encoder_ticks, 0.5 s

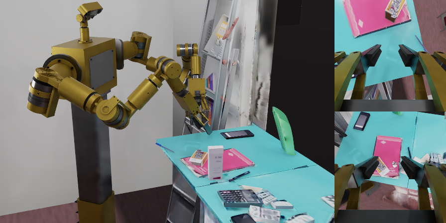R joints -20 66 60 -78 54 99 -6, 587 -123 196, 35 43 -83, 77 -63 0, 58. L joints 15 79 -40 -84 -63 102 -11, 488 123 119, 16 -36 -92, -90 -44 2, 46. Camera 983 -1676 860, -32 88 -34, 94 34 0
1817,2799,2734,1157,2668,3177,1984,58,2224,2951,1596,1088,1330,3204,1921,46

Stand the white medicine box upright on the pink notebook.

1820,2822,2711,1161,2477,3181,2250,57,2209,2914,1598,1018,1303,3271,1834,46
